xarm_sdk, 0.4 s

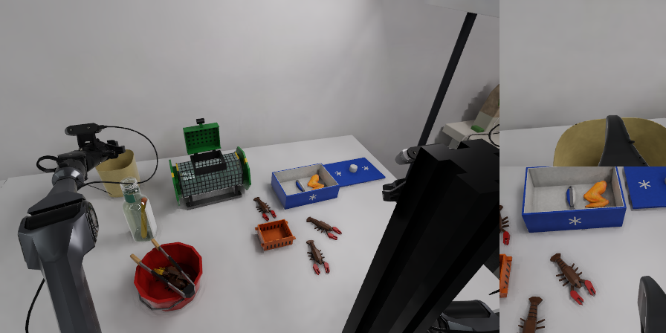R 237 -292 242, 79 2 -61, 2 -100 0, 17. L 667 385 180, 94 -11 -33, -10 -99 4, 38. Camera -143 116 650, 78 -18 -60, -22 -98 0
right.set_servo_cartesian([237.1, -292.5, 242.3, -179.5, -52.3, 0.6])
right.set_gripper_position(144)
left.set_servo_cartesian([666.8, 385.5, 179.9, 172.4, -70.7, 1.2])
left.set_gripper_position(320)

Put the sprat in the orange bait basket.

right.set_servo_cartesian([308.8, -284.2, 256.7, -182.3, -44.3, 9.7])
right.set_gripper_position(216)
left.set_servo_cartesian([604.3, 396.5, 226.5, 171.0, -69.1, 3.6])
left.set_gripper_position(327)
